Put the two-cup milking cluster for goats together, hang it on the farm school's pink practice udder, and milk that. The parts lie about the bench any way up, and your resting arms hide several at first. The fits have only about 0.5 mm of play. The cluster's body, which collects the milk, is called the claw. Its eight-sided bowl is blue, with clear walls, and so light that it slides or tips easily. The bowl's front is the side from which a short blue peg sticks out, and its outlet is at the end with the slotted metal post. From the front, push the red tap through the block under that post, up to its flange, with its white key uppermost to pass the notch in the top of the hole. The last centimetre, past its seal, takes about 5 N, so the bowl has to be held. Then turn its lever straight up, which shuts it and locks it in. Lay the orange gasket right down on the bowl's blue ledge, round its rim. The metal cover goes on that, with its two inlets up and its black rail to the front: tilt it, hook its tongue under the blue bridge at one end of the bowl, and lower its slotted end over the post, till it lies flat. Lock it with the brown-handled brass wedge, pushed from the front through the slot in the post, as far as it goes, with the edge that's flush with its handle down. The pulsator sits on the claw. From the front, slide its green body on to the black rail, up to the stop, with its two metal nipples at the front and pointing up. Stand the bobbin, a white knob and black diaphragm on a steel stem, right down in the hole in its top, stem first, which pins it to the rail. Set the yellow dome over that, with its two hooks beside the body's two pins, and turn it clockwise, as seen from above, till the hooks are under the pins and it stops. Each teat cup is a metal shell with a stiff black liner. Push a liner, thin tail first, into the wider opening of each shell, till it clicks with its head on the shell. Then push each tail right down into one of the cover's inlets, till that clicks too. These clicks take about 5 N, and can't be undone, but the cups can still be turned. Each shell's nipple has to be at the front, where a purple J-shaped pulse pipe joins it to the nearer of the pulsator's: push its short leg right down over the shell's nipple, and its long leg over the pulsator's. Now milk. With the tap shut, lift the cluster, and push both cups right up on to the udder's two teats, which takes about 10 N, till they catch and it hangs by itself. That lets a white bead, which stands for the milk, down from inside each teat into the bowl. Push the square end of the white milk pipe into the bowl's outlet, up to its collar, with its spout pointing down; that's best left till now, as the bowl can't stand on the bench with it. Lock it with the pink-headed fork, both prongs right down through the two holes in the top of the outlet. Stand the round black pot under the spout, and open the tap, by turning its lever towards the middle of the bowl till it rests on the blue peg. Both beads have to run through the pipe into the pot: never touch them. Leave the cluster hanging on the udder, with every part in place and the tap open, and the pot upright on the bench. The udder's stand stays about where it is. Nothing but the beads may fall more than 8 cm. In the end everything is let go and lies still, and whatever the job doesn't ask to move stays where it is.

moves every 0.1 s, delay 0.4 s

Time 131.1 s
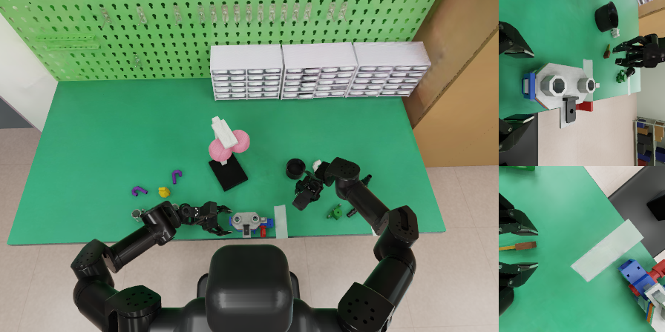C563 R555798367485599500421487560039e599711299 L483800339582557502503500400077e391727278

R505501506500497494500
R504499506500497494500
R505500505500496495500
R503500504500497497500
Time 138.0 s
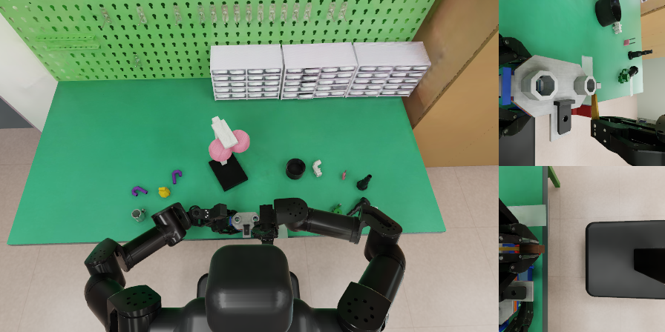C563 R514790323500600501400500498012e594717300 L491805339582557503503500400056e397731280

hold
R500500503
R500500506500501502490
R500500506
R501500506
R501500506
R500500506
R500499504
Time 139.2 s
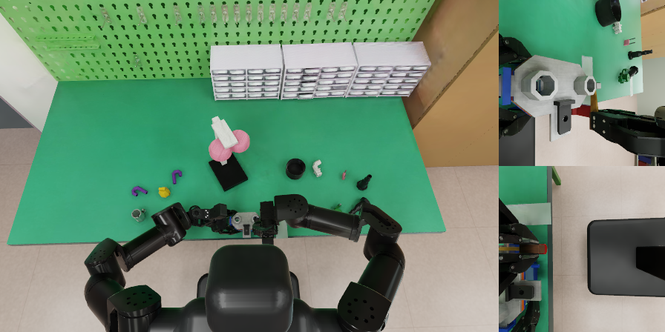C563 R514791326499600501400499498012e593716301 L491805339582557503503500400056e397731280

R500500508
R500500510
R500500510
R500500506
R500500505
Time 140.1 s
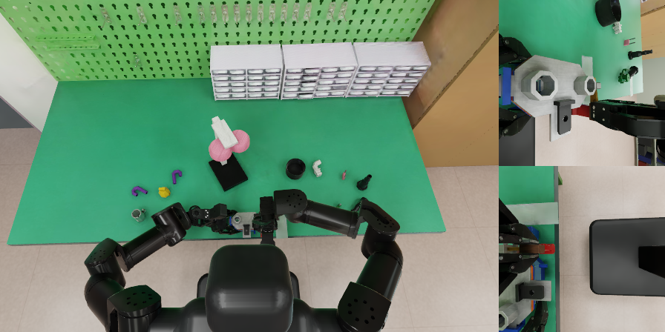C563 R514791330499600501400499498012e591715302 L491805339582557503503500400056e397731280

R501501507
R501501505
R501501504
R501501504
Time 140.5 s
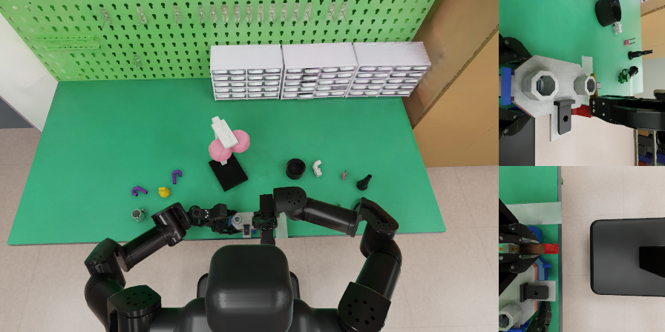C563 R514791332498600500400498498012e591715303 L491805339582557503503500400056e397731280

R501501504
R501501504
R501501504
R502501504
R502501504
R501501504
R501501504
R501501504
R502501504
R502501504
R501501504501501499514
R501501504501501499506
R501500503
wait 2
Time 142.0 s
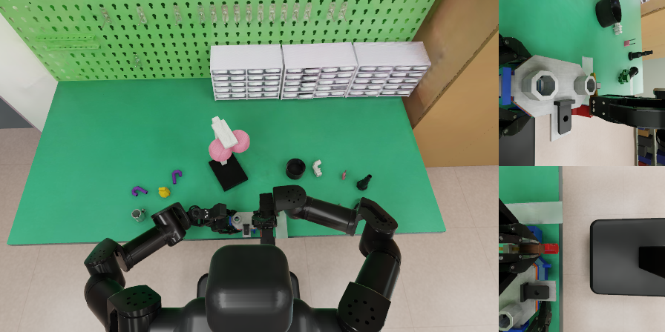C563 R514791333498600500400498498012e590715303 L491805340582557503504501400056e397731280

hold
R501483500
R501465500
R512467503500507502500
R525480505501514503500
R536492504501518502500
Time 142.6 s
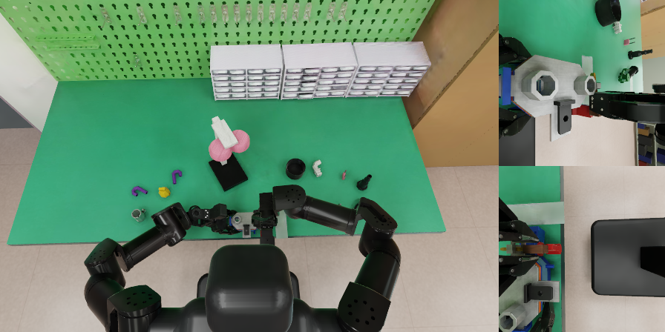C563 R514790333499600501400499498018e590714303 L491805339582557503503501400056e397731280

R536498501500519502500
R536501500499520502500
R535502500499520503500
R534503500500519503500
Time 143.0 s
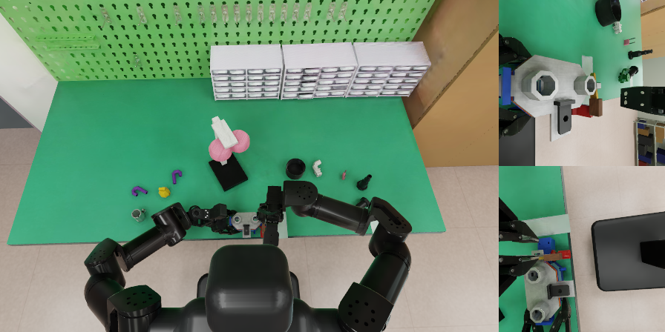C563 R520779336497600502401497511018e597710300 L491805339582557503503500400056e397731280

R533503501499519502500
R532503500499519501513
R530503501499520501513
R529504500499520502510
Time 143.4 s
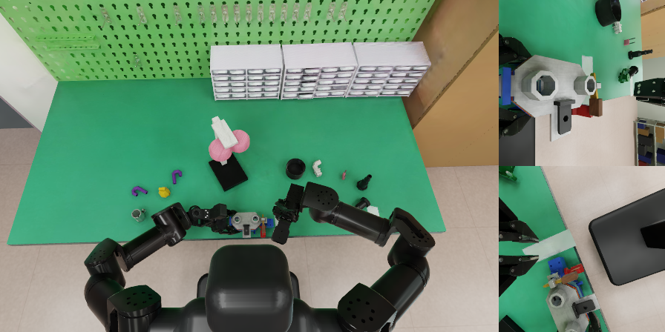C563 R533779338494600504408493538018e608709292 L491805339582557503503500400056e397731280

R528504500499519502500
R528505500498519501508
R526505500498519501507
R525505500498519501513
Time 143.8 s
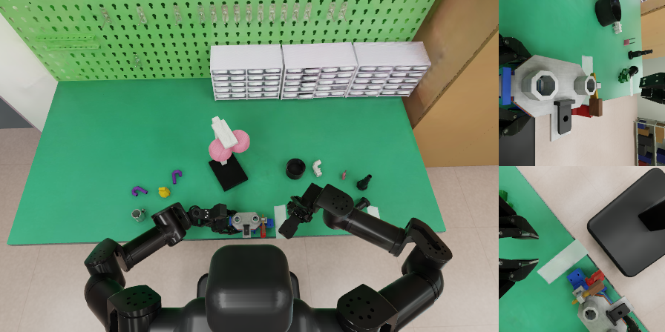C563 R545779340493600506423491563029e615706284 L491805339582557503503500400056e397731280

R525505500498519501509
R524506501498520501506
R523506501498520501500
R522506501498519501509
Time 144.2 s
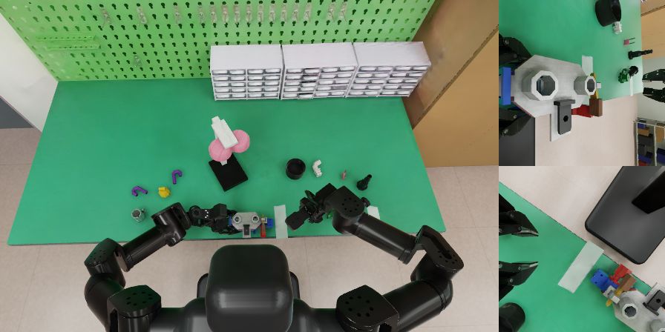C563 R556780342493600507443491582038e619705278 L491805339582557503503500400056e397731280

R522506501498519500509
R522507501498519500510
R521507501498519500506
R521507502498520500500
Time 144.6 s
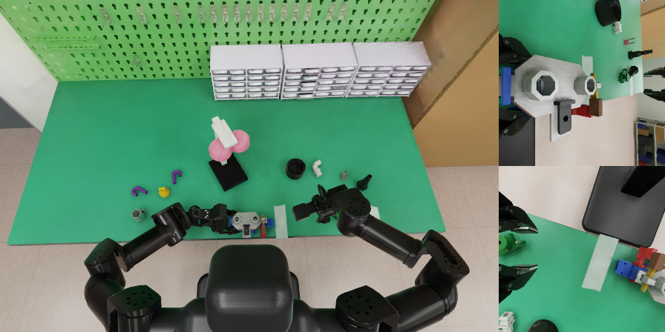C563 R565782343494600507469492595046e621704275 L491805339582557503503500400056e397731280

R519508502498519500500
R516509502498519501500
R515509502498519501500
R515509502498519500500
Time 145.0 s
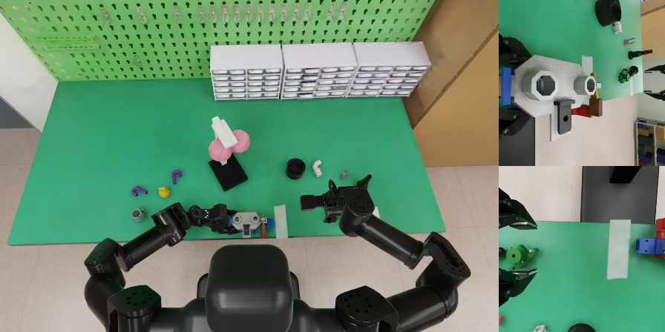C563 R574784345496600506497494600057e621705274 L491805339582557503503500400056e397731280

R514510502497519500500
R512510502497519500500e491516504
R511510503498519500500e490517504
R504509499498511501500
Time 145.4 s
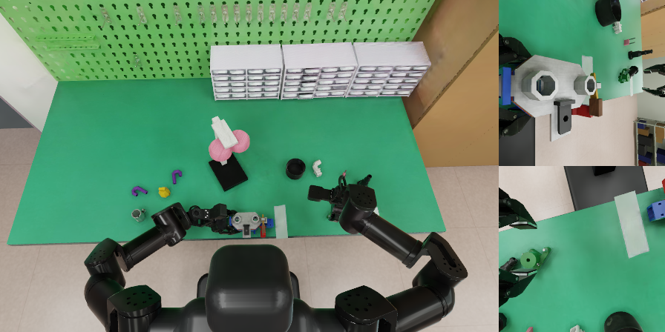C563 R582786347497600505525496597057e620707275 L491805339582557503503500400056e397731280

R503509499498510501500
R505508501499512500500
R505508501499511500500
R501506499499506501500
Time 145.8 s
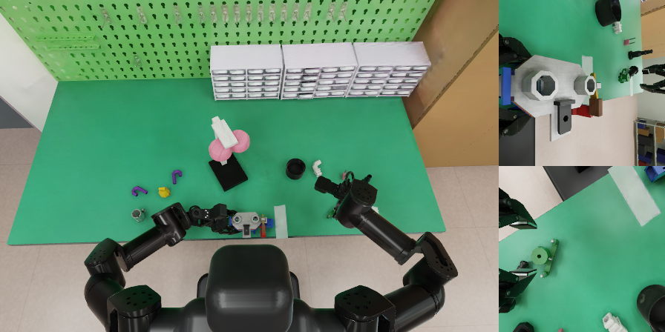C563 R588789348499600503549498587057e617712277 L491805339582557503503500400056e397731280

R502505499498506500500
R503506499498508500500
R503506501499509500500
R504505502499509500500
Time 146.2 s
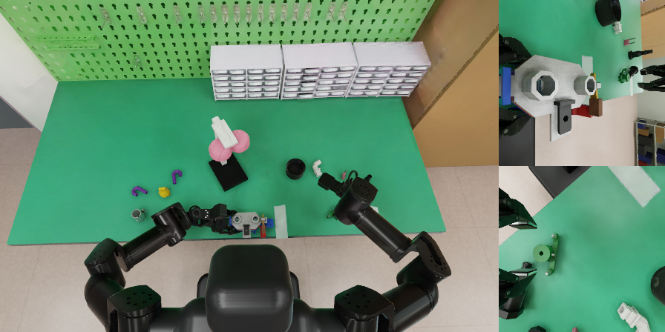C563 R590791349500600502561498579057e614715278 L491805339582557503503500400056e397731280

R502506500499506501500
R499503499
R498502498
R498502498
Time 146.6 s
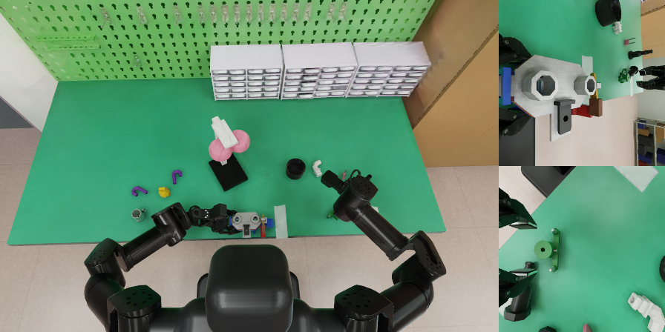C563 R592793350501600501570499572057e612717280 L491805339582557503503500400056e397731280

R498502498
R498502498
R499502499
hold
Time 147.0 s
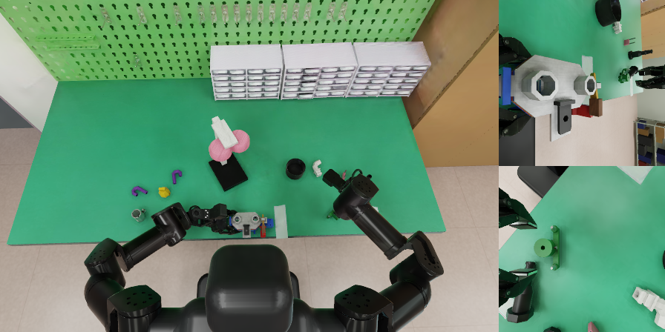C563 R593793350500600500573499569057e611718280 L491805339582557503503500400056e397731280

hold
hold
hold
R500508500
R500514500
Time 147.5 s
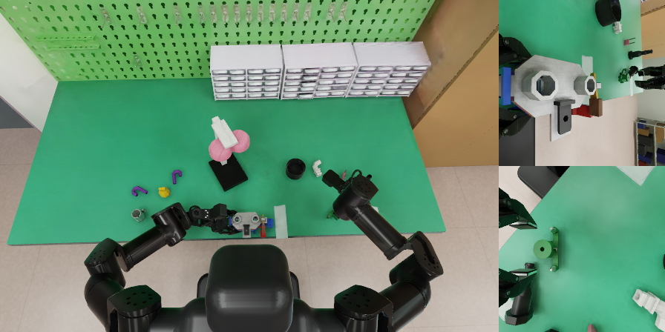C563 R593794350500600500572500569057e611718280 L491805339582557503503500400056e397731280

R500516499
R500513500
R500511500
R501509500
R501508499
R501507500
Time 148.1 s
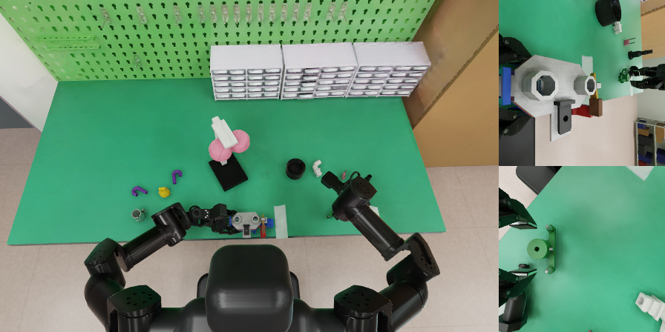C563 R592798350500600500572500569057e610720280 L491805339582557503503500400056e397731280

R501508500
R501506500
R501503500500500499463
R501501500500500499463
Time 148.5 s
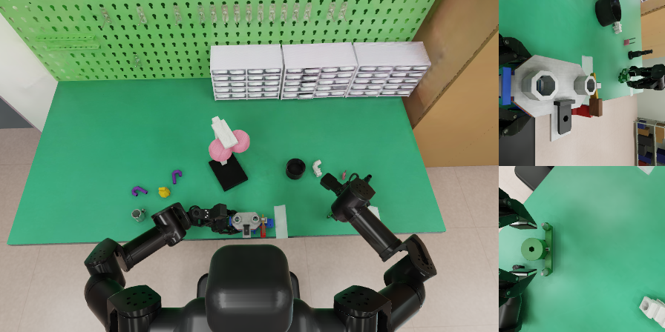C563 R592802350500600500572500569057e609722280 L491805339582557503503500400056e397731280

R501500500500500500473
R501500500500500500488
R501500500500500500488
R501500500500500500488
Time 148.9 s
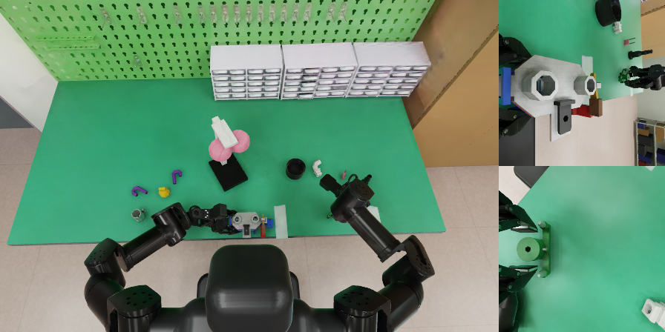C563 R592804350500600500572500569040e608723279 L491805339582557503503500400056e397731280

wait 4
R499480499500499500490
R498460498500498500490
R491461496501489499490
R485473489501482499490
R481483483501479500490
R482484484501480500490
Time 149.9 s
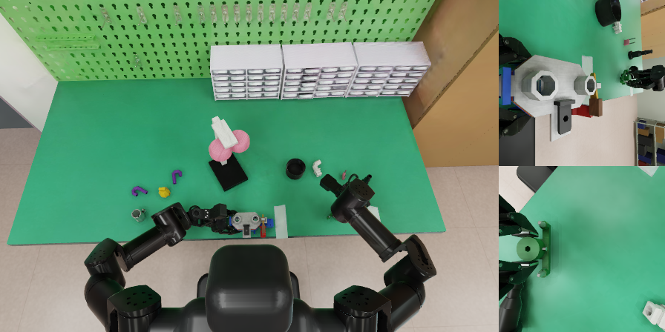C563 R592800348500600499572501570033e610721279 L491805339582557503503500400056e397731280

R481485483500480499490
R479486485500479499490
R478487486501479500490
R478487487501480500490
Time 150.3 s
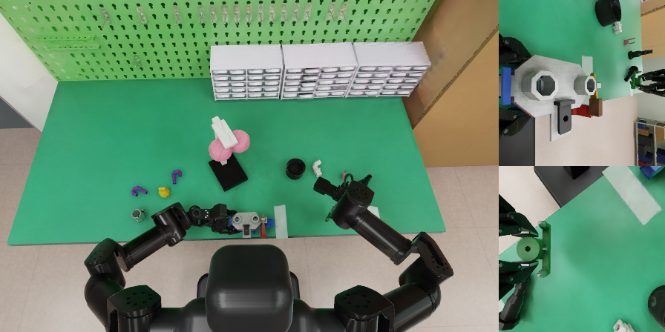C563 R585790344500600500553500585033e616713277 L491805339582557503503500400056e397731280

R477489487500480500490
R475489487501480500490
R475490488501480500490
R474491488500479500490
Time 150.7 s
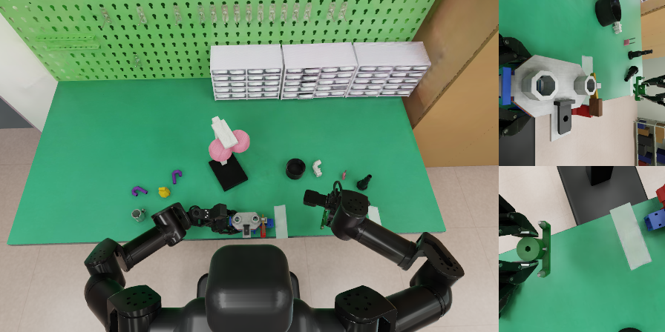C563 R577785337500600500527500596034e619708275 L491805339582557503503500400056e397731280

R473493490500479500490
R472493490501480500490
R470494490501480500490
R469494490500479500490
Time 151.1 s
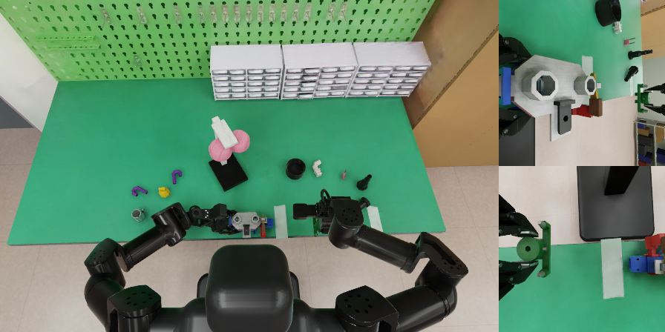C563 R567782331500600500498500600034e621705275 L491805339582557503503500400056e397731280

R469495491500479501490
R469495492501479501490
R468496492501479500490
R467496492500479500490
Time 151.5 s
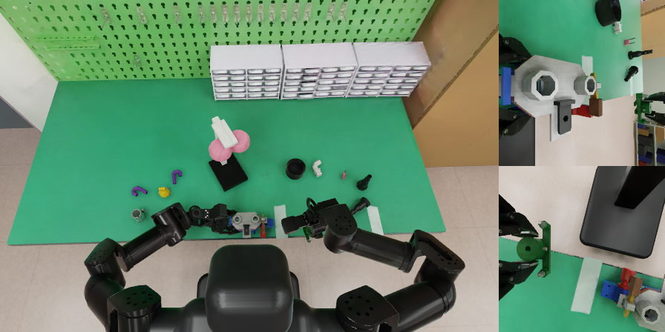C563 R557780327501600500469501595034e620705277 L491805339582557503503500400056e397731280

R466497493500479501490
R467498494501480501490
R467499495501480500490
R465500495500479500490
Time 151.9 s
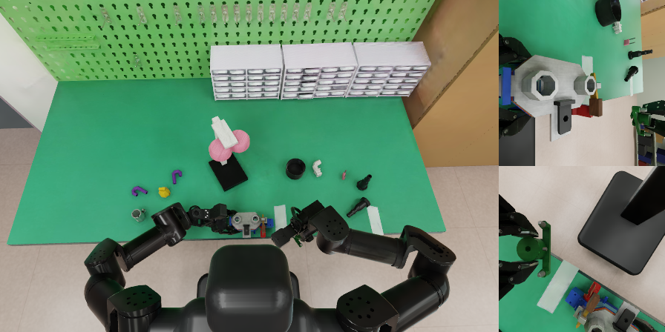C563 R545778323501600500443501582034e616707282 L491805339582557503503500400056e397731280

R464501496500479501490
R464501497501480501490
R464502497501480500490
R463503497500479500490
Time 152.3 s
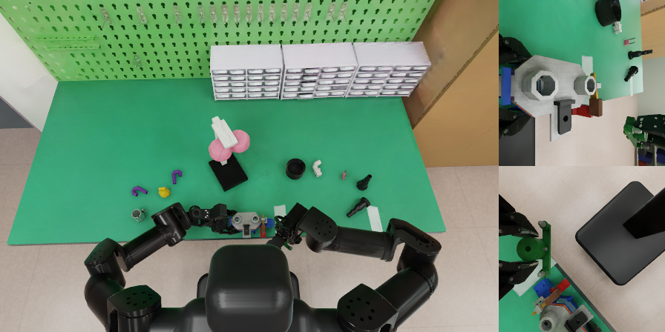C563 R532778319501600500422501562034e611709288 L491805339582557503503500400056e397731280

R462504498500479500490
R462504499501480500490
R475502500501488501490e479495518
R479502500500490501490e481493516
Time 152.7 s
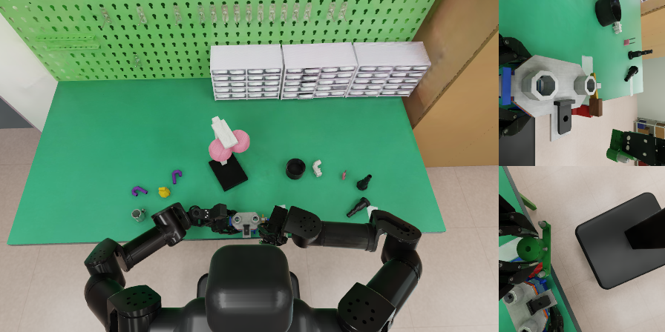C563 R519780317500600500407500537034e602712296 L491805339582557503503500400056e397731280

R480503502501488500490
R477502501501488500490
R483502500500492500490
R488504503500495500490
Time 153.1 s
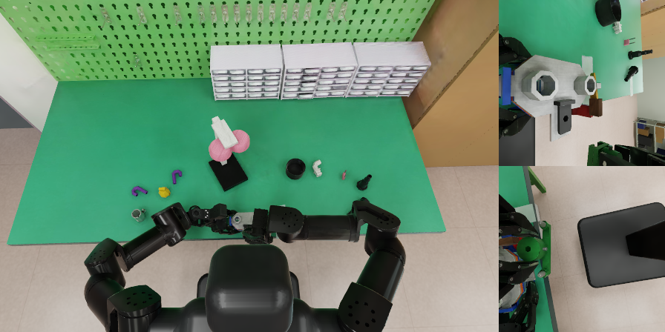C563 R507782316500600500401500515034e591712304 L491805339582557503503500400056e397731280

R493505505500497500490
R495505506
R496504505501498500490
R496504504
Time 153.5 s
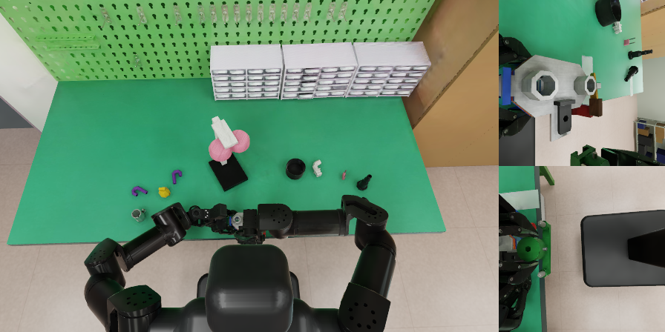C563 R501783316500600500400500502034e585711308 L491805339582557503503500400056e397731280

R495504504500498500490
R495505505500498500490
R497502503
R498500501
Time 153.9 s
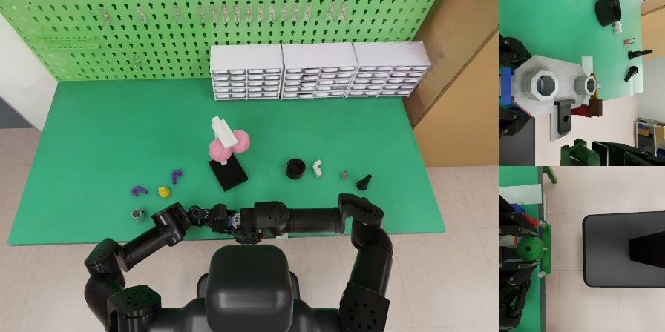C563 R499785318500600500400500500034e582712309 L491805339582557503503500400056e397731280

hold
hold
hold
R498500501
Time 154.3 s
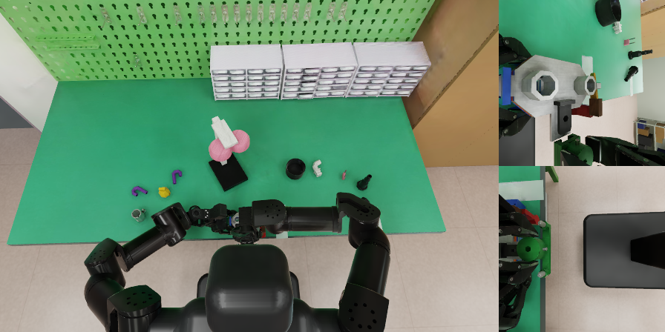C563 R498787320501600500400501498034e581712309 L491805339582557503503500400056e397731280

R498500501501500501490
R499501503
R500502504
R501502505
R500500505
R499500504
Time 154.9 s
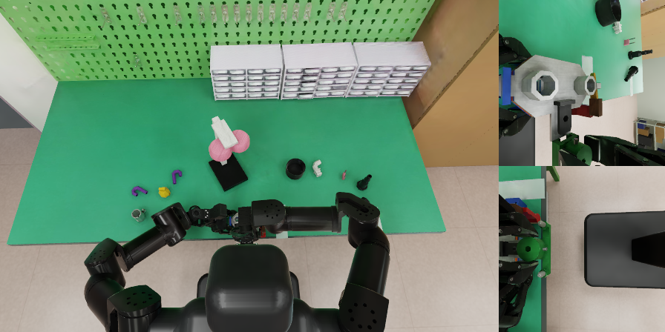C563 R497787320500600501400500498034e580712310 L491805339582557503503500400056e397731280

R498500504
R500500504
R502500504
R500500504
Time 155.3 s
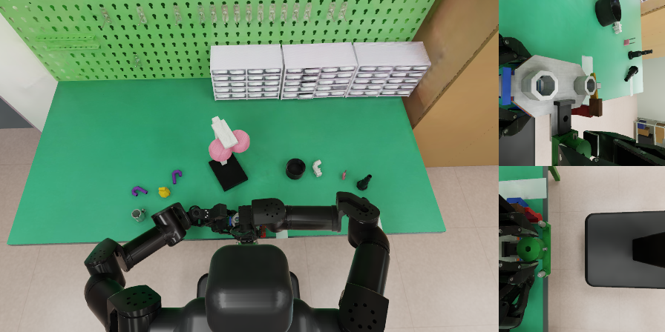C563 R498787321500600501400500498034e580712310 L491805339582557503503500400056e397731280

R498500504
R500500504
R502500503
R500500503
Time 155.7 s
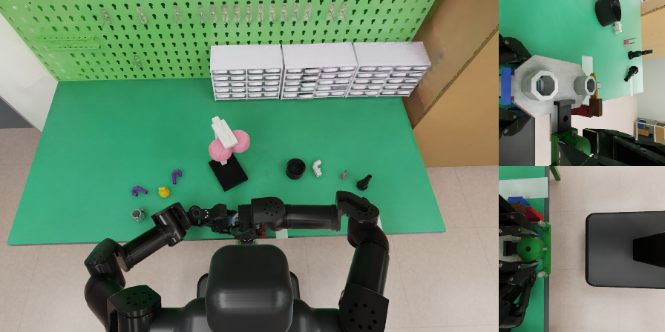C563 R497787322500600500400500497034e580711310 L491805339582557503503500400056e397731280

R499499504
R499500505
R500500506
R500500504
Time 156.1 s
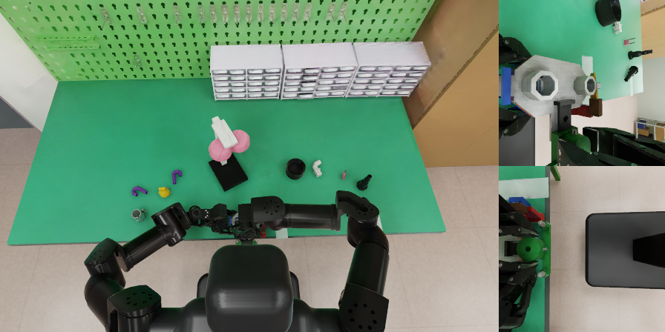C563 R497787322500600500400500497034e580711310 L491805339582557503503500400056e397731280

R500500503
hold
hold
hold
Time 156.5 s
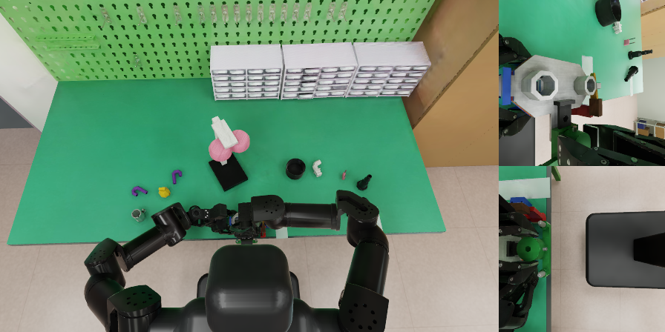C563 R497787323500600500400500497034e580711310 L491805339582557503503500400056e397731280

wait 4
R500500505
R500500509
R500500511
R500501509
R500501508500500499490
R500501508
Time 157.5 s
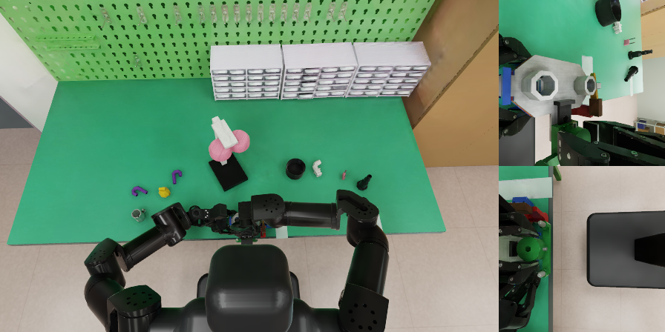C563 R497787325500600501400500497034e579711311 L491805339582557503503500400056e397731280

R500500508
R500501508
R501501505
R501501503
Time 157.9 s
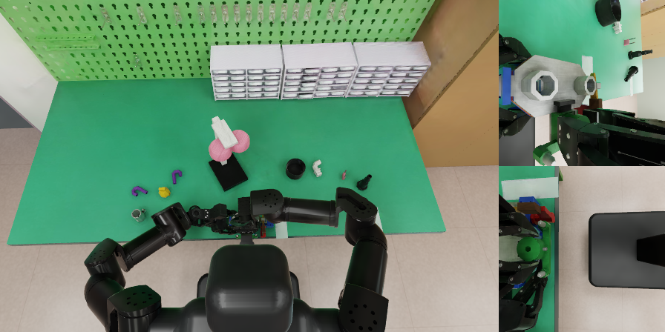C563 R497787329500600501400500497034e578710311 L491805339582557503503500400056e397731280

R500501502
R500501502
R501501502
R501501502
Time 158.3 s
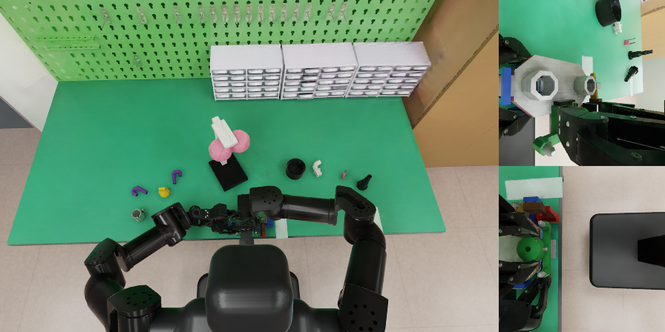C563 R497787331500600500400500497034e577709312 L491805339582557503503500400056e397731280

R500501502
R500501502
R501501502
R501501502
R501501502
R501501502
R501501502
R501501502
R501501502501500500515 L500500500500500500517
R500501502501500500515 L500500500500500500517
R500500500500500500512 L500500500500500500514
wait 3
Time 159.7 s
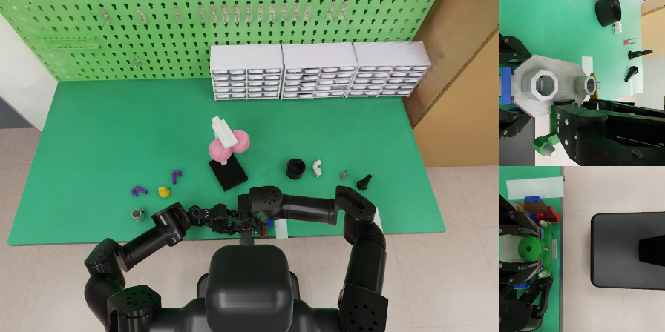C563 R497788331500600501400500497040e577709312 L491805339582557503503500400063e397731280

hold
R500485499
R500470499
R499471503
R505482504498507503500
R510489503495514505500
